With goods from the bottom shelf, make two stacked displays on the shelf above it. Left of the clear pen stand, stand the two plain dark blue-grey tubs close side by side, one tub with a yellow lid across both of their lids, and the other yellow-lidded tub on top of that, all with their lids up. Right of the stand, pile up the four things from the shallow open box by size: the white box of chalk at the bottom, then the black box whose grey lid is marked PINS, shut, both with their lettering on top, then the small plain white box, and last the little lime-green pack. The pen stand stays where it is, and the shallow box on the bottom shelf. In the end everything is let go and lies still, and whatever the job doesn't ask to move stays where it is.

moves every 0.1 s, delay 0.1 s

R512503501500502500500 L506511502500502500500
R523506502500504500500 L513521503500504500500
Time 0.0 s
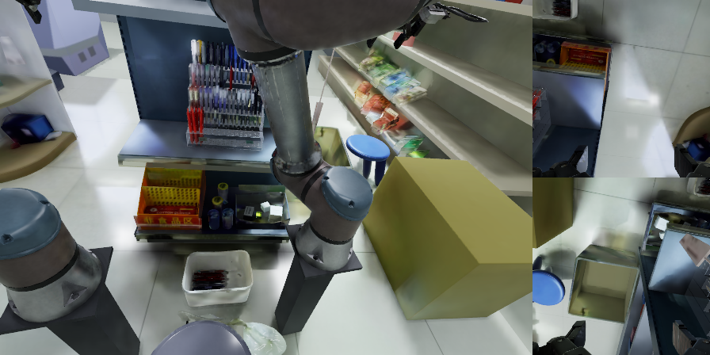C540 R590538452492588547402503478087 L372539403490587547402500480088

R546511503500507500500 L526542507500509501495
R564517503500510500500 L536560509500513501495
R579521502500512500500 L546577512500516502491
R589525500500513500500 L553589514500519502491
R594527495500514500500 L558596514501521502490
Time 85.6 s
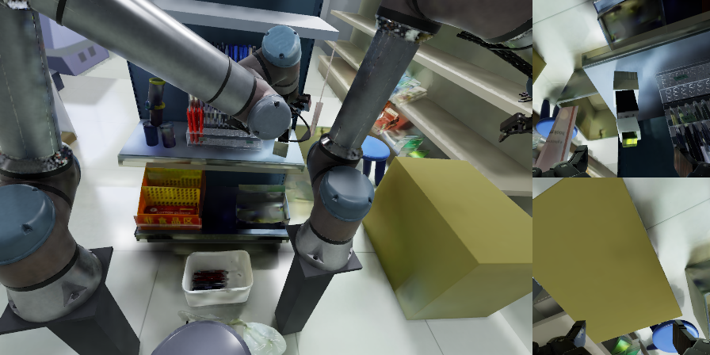C540 R701582409522588542409503542087 L526586437519571568404500528087

L499498500
L499498500
L499498500
hold
hold
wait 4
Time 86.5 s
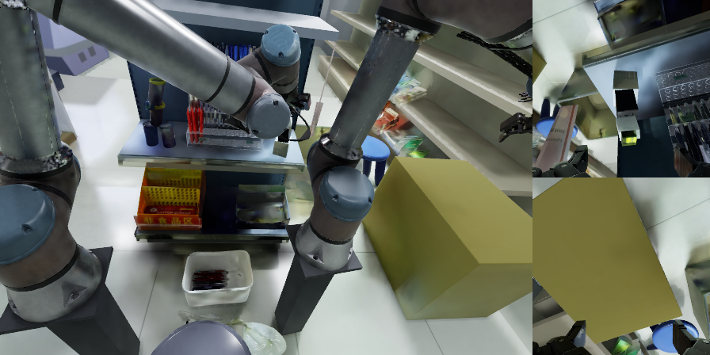C540 R701582409522588542409503542087 L526585437520571568404500527087

hold
hold
hold
hold
hold
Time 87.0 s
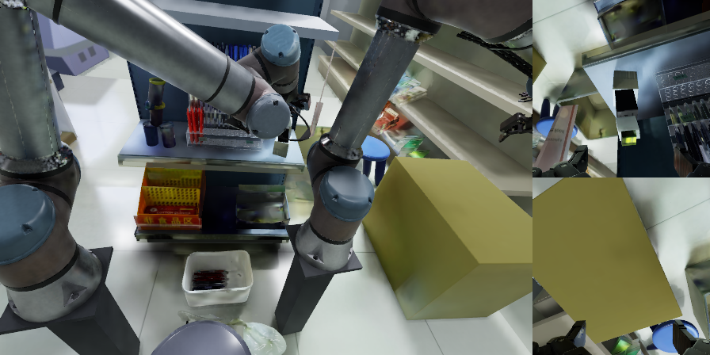C540 R701582409522588542409503542087 L526585437520571568404500527087

hold
hold
hold
hold
hold
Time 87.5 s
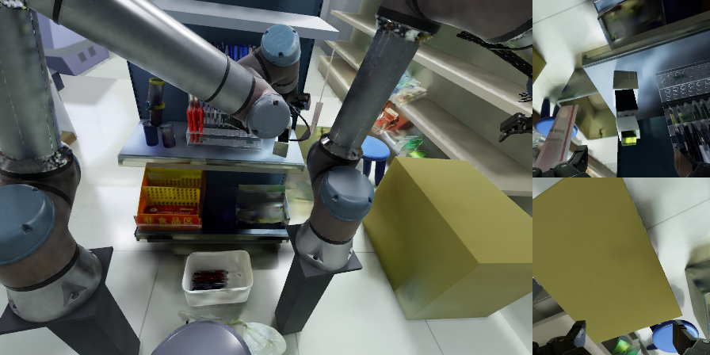C540 R701582409522588542409503542087 L526585437520571568404500527087

done
